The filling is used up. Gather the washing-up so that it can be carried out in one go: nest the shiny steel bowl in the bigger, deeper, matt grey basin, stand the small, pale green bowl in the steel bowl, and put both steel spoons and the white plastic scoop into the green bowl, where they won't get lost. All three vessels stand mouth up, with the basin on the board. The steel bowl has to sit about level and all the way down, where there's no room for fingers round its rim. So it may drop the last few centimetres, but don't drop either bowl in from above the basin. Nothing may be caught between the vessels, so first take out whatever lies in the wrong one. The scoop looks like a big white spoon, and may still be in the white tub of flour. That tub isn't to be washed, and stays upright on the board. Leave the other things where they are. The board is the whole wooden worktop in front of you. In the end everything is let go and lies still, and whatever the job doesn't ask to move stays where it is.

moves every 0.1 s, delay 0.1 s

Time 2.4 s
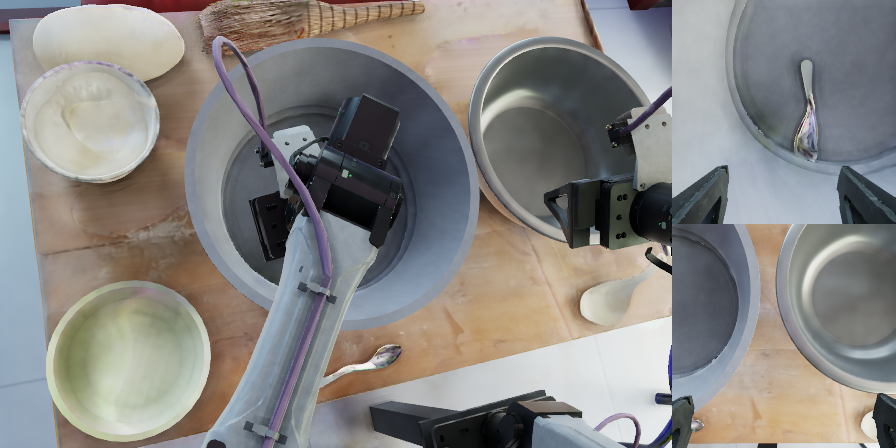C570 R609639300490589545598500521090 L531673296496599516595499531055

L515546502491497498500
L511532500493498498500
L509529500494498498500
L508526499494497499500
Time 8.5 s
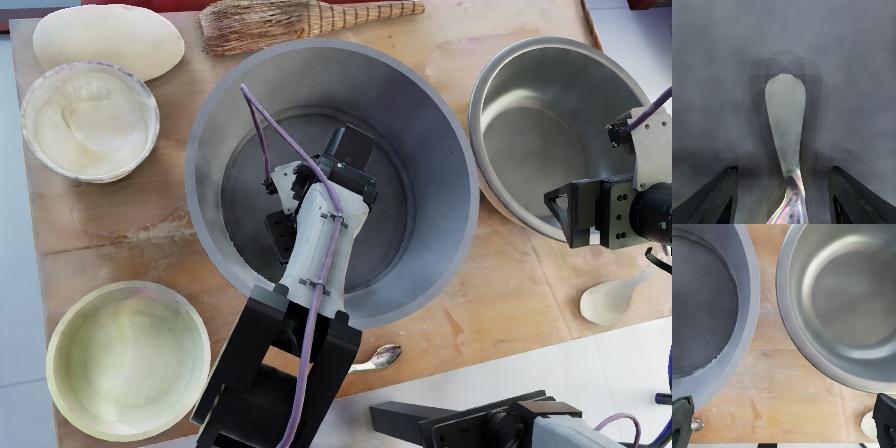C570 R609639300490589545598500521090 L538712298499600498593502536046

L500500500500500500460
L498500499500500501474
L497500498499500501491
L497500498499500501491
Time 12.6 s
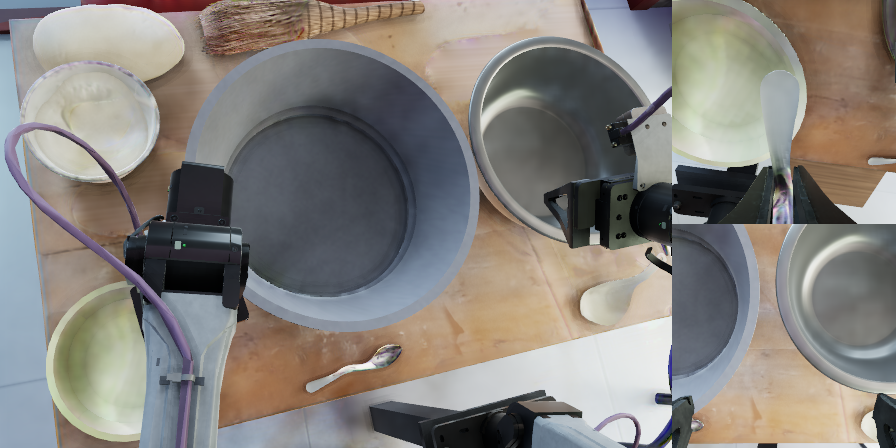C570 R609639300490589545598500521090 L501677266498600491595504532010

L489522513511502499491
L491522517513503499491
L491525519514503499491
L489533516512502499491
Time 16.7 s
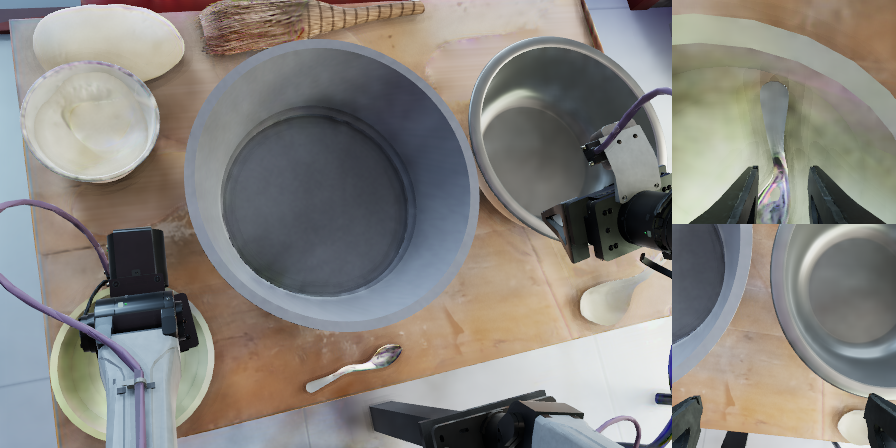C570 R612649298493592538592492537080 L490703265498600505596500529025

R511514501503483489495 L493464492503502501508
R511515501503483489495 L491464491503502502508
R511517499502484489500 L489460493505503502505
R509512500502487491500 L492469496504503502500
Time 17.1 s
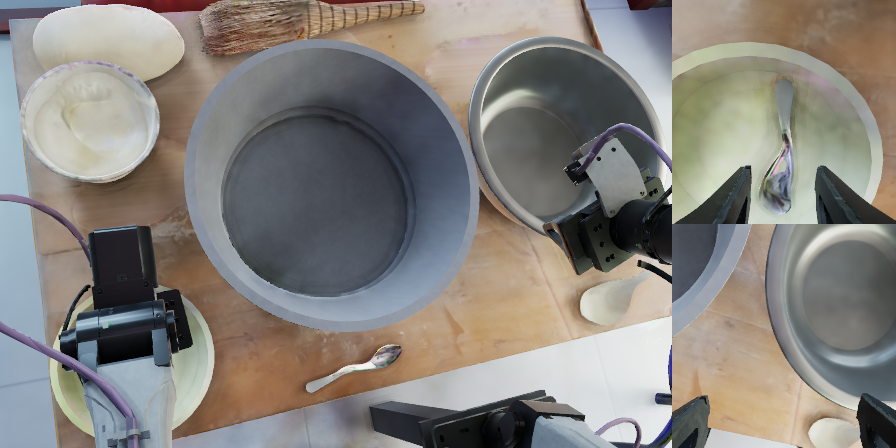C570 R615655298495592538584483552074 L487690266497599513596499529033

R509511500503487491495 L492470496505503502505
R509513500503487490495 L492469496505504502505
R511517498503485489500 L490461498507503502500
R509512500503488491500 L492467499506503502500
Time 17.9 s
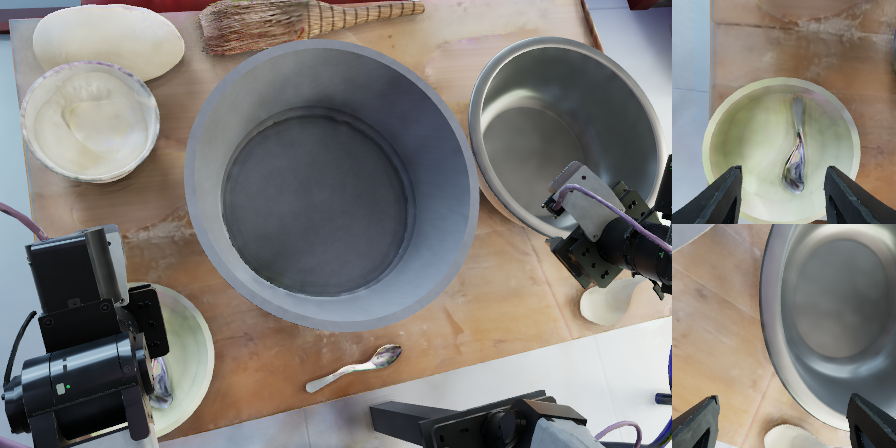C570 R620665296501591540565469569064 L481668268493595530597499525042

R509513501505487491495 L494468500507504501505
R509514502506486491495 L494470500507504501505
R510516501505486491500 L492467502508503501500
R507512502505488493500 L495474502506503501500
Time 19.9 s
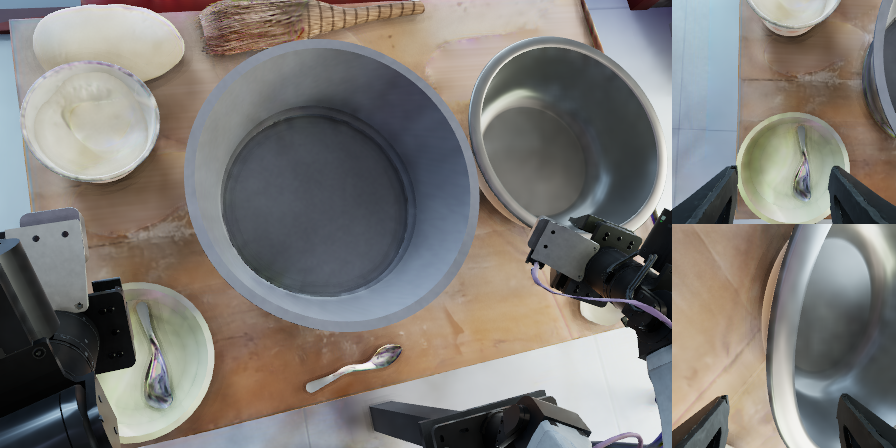C570 R628680296505583555527446580054 L476646270492588547598498520046

R498502499
R498501499
hold
hold
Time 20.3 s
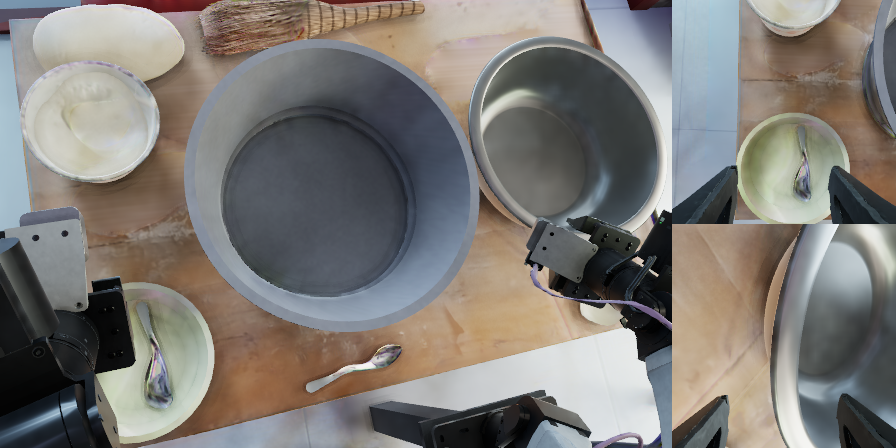C570 R628680295504583555526446580054 L476646270492588547598498520046

hold
hold
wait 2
R501508505
R502516509
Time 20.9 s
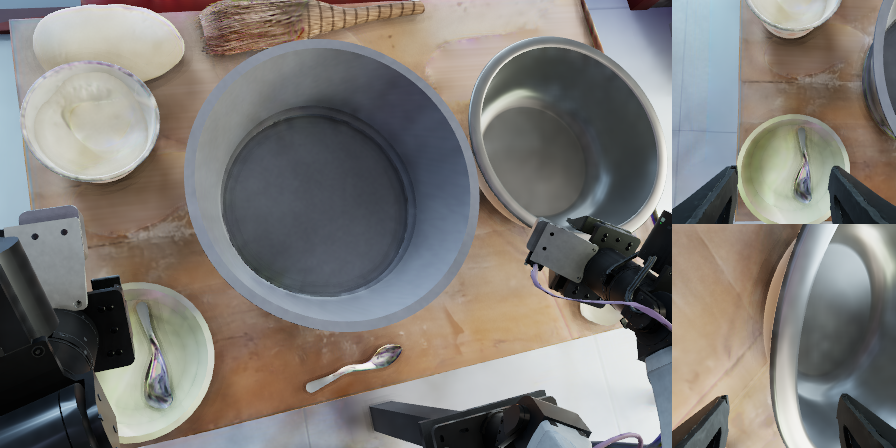C570 R628680295504583555526446580054 L476646270492588547598498520046

R502522514
R502522516
R503517517
R503512517
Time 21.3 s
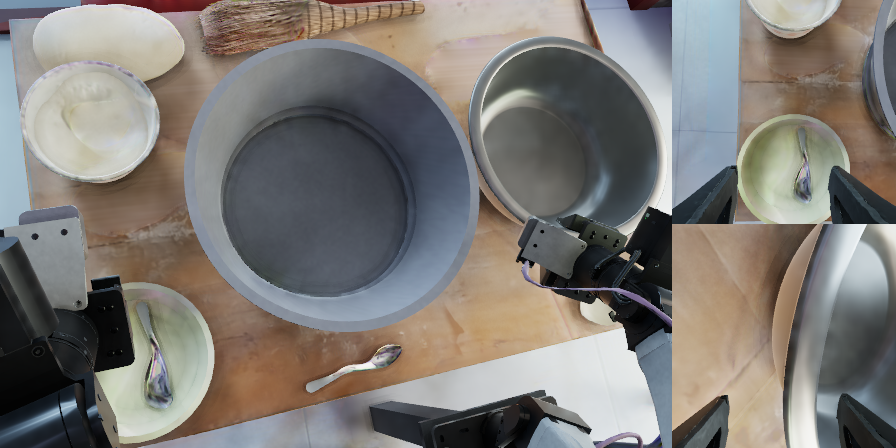C570 R628687298503585553527448581054 L476646270492588547598498520046

R502507513
R501506511
R501506509
R500509508
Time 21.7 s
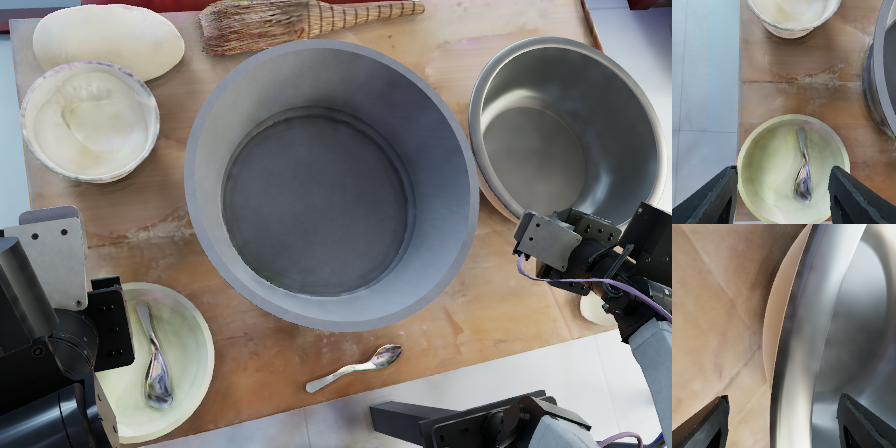C570 R629690301503583555526446580054 L476646270492588547598498520046

R500510508
R500510508
R501509507
R501506505
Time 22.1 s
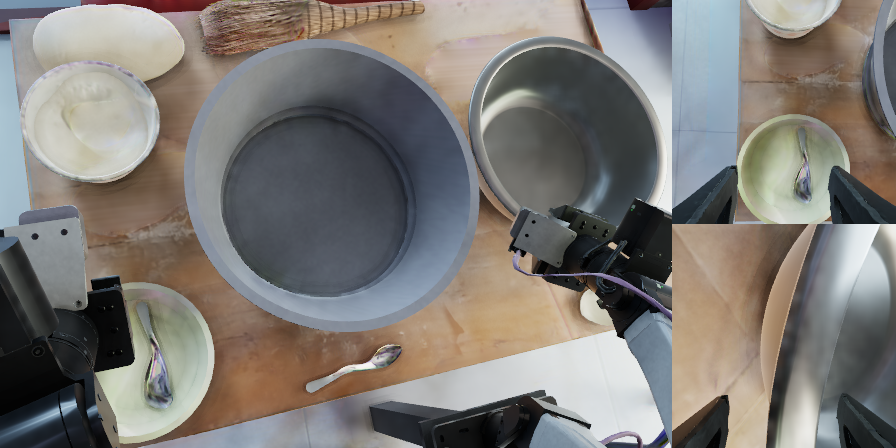C570 R629692302503583555526446580054 L476646270492588547598498520046

R501504504
R500502503
R500503502
R500503501
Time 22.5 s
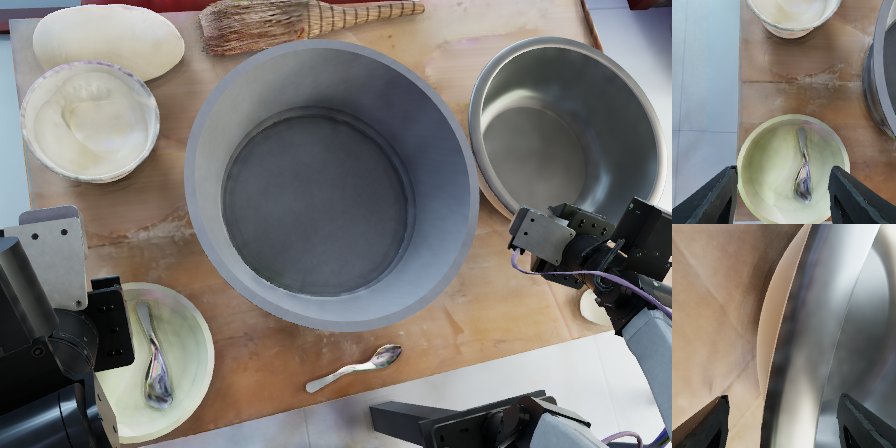C570 R630693303503583556526445579054 L476646270492588547598498520047

R500503501
R500503501
hold
hold
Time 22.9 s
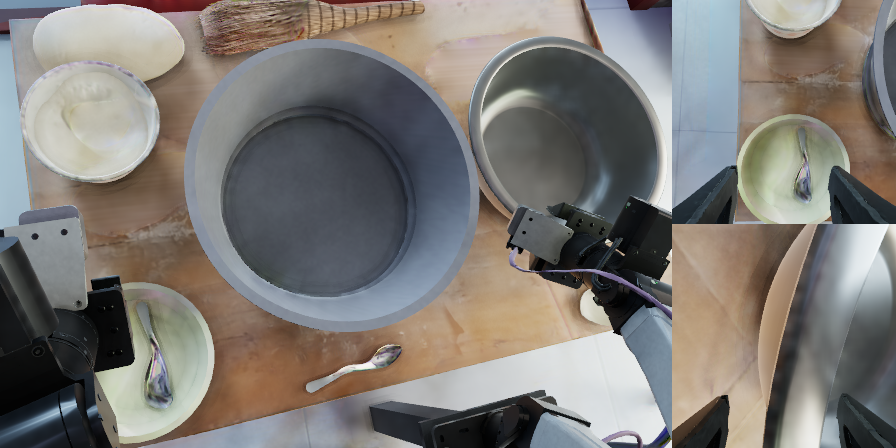C570 R629694303504583555527446580054 L476646270492588547598498520047

hold
hold
hold
hold
R499499500500500500460
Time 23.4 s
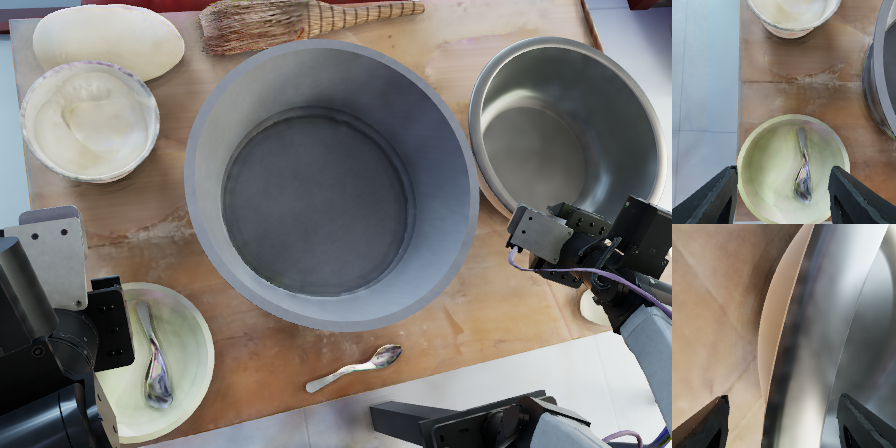C570 R630694304504583555527446580054 L476646270492588547598498520046

R500499500500500500460
R500499500500500500466
R499502497498500501484
R499502497498500501484
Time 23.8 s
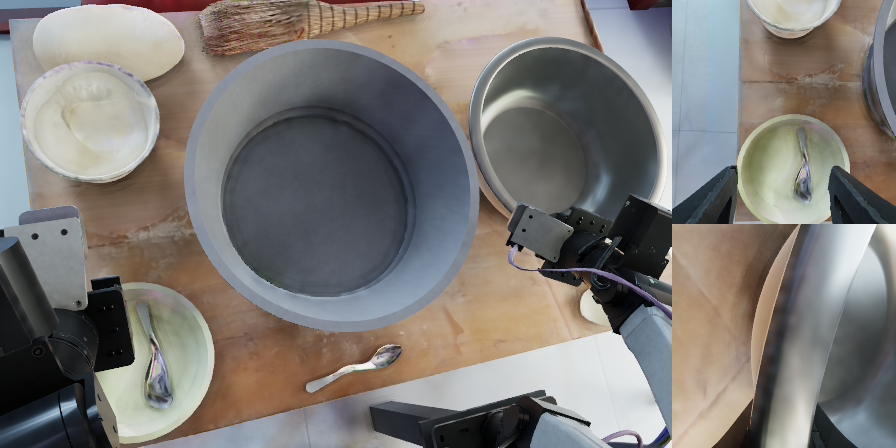C570 R630693304505583556526445579017 L476646270492588547598498520047

R499502497498500501484
R499494497
R499486497500500501490
R500472498501500500490
R500461498503500500490
R500451501505500499490
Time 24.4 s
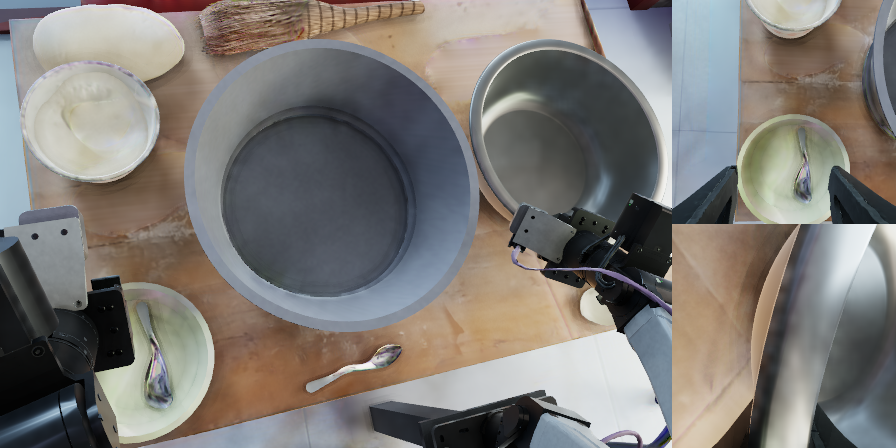C570 R629691303504584554527447581017 L476646270492588547598498520047

R501444506508500498490
R502453510510499497490
R505459516513499496490
R507464521515499495490
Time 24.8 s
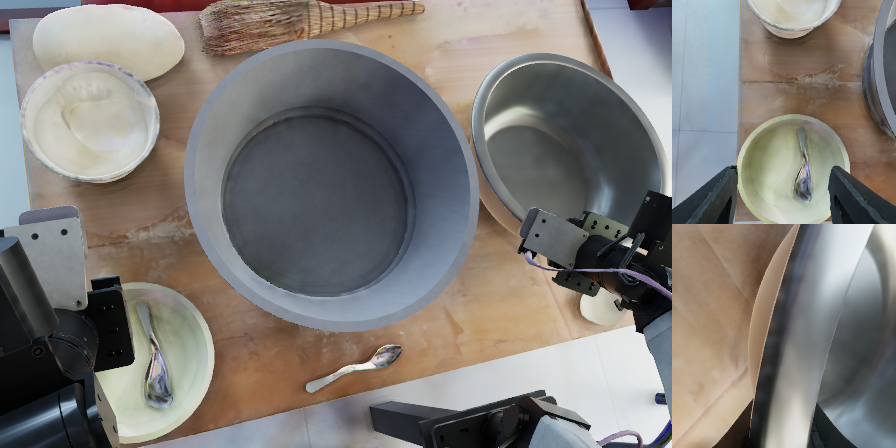C570 R628685298502588547529454584017 L476646270492588547598498520047

R508465524516499495490
R508465525516499495490
R507465525516499495490
R507466525516499495490
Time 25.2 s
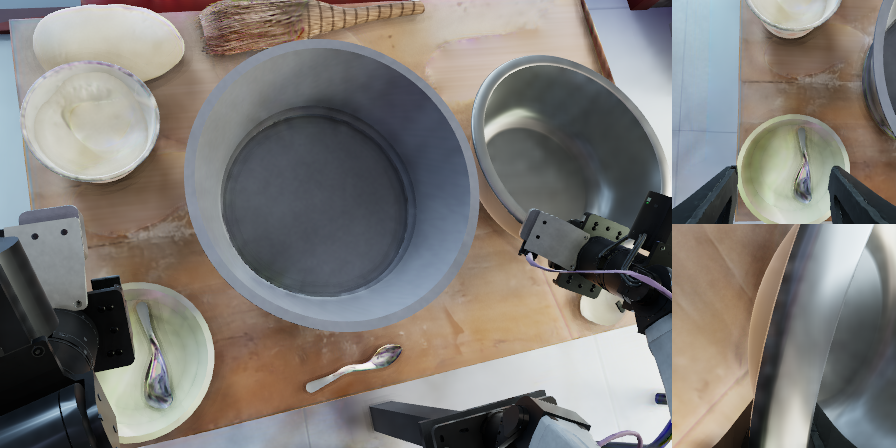C570 R627685297502588547529455584017 L476646270492588547598498520047

R507468525516499495490
R508473525515499495490
R506480522513499496490
R505487518510499497490
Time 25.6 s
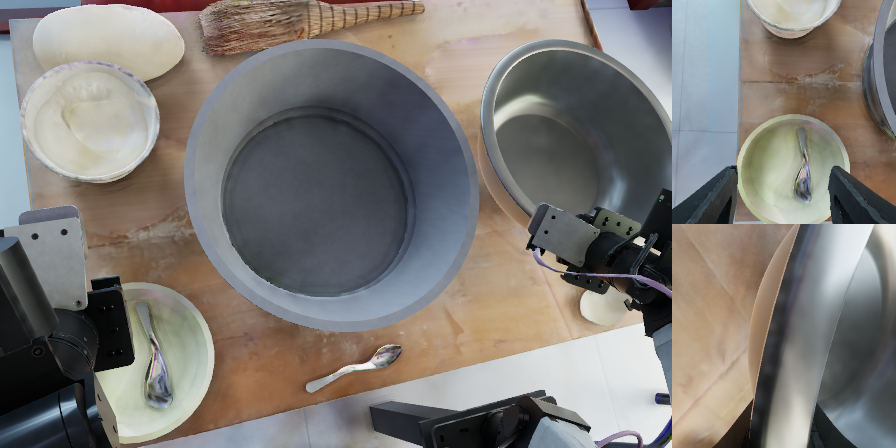C570 R628679300503585552528449581017 L476646270492588547598498520047

R504491514508499497490
R503492512506499498490
R502494509505499499490
R501496507504499499490
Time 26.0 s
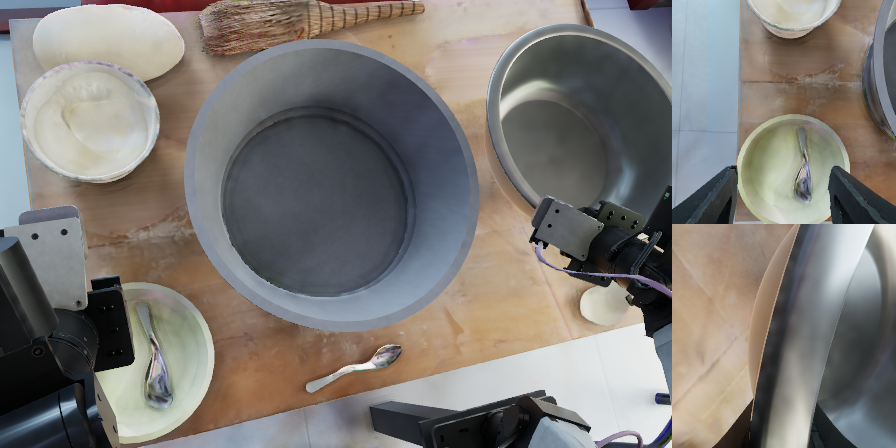C570 R629677302505582556527445579017 L476646270492588547598498520047

R500498504
hold
hold
R499503498
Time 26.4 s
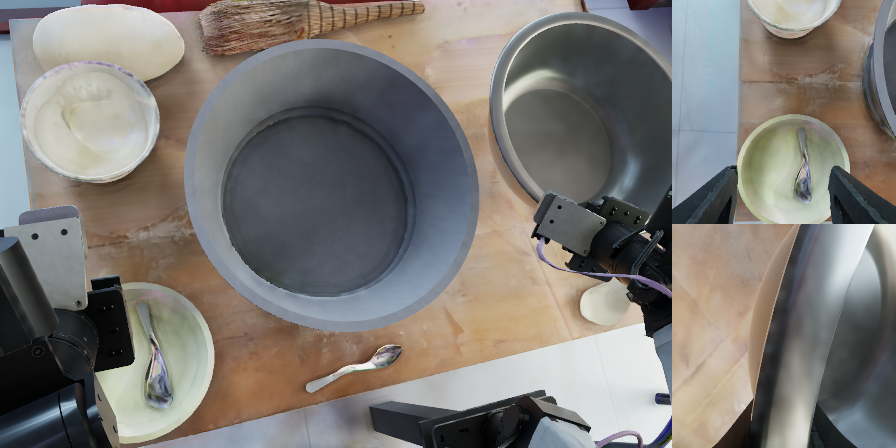C570 R629676304505580559525442577017 L476646270492588547598498520047

R499503498
R499503498
R500493498
R500483498
R499464498
R498446498
R490436495500497500490
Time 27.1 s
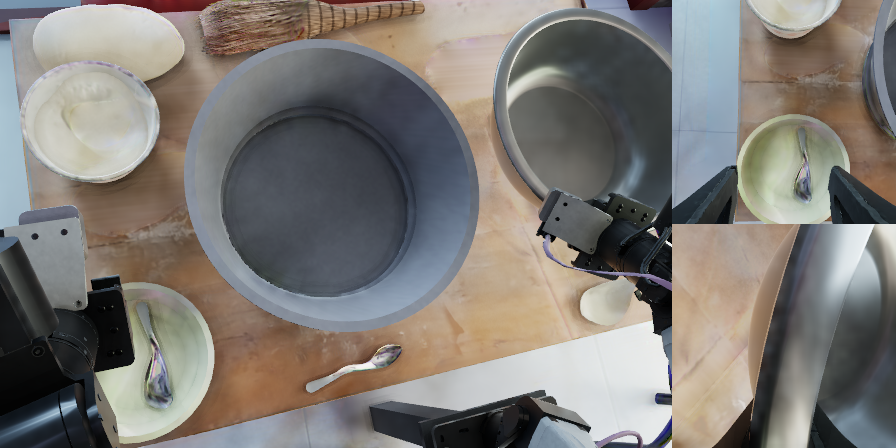C570 R629671304505581559525442577017 L476646270492588547598498520047

R481437490499494500490
R467458481496489501490
R458479474493485502490
R455494471491484502490
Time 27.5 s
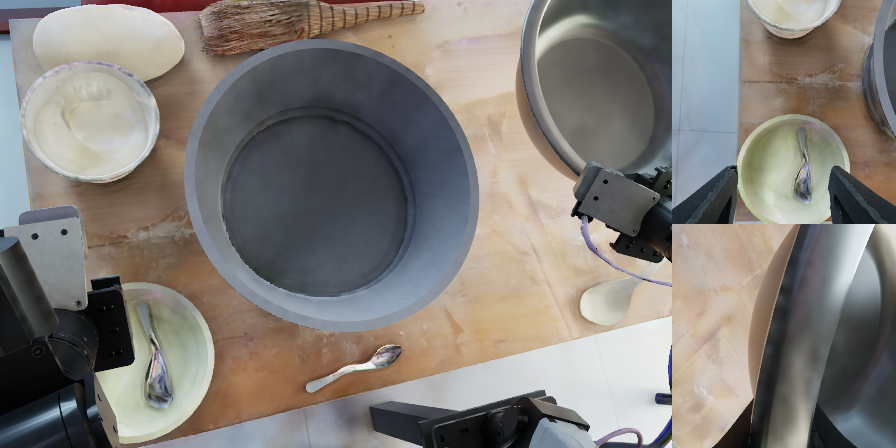C570 R625649306503575566519435574017 L476646270492588547598498520047

R455503471491483501490
R456503474494483501490
R458500477497484500490
R458500479498484500490
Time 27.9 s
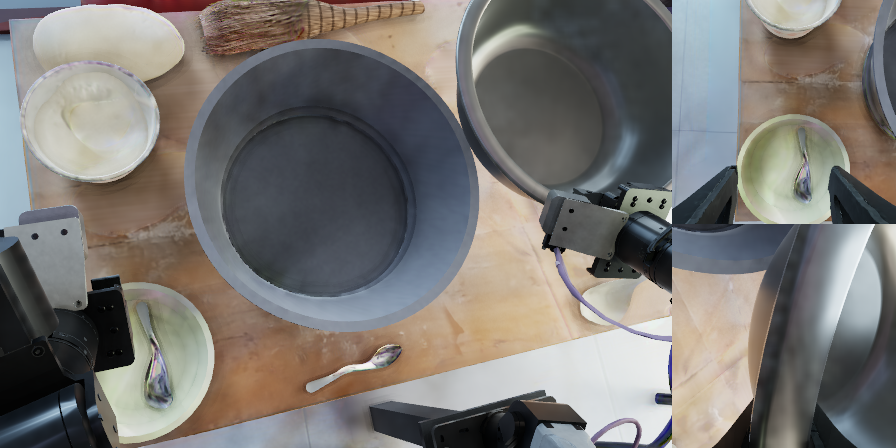C570 R610647299489578561505439579017 L476646270492588547598498520047

R458504480498484500490
R461508480496486500490
R463511479496487499490
R464511480495487499490
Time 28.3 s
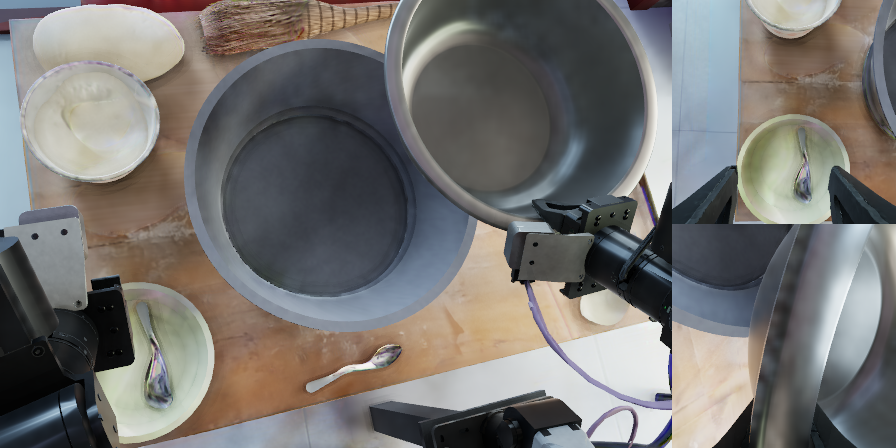C570 R594645294476576560488436576017 L476646270492588547598498520047

R465511481496488498490
R465510483497488498490
R465510484497489498490
R466509486498489498490
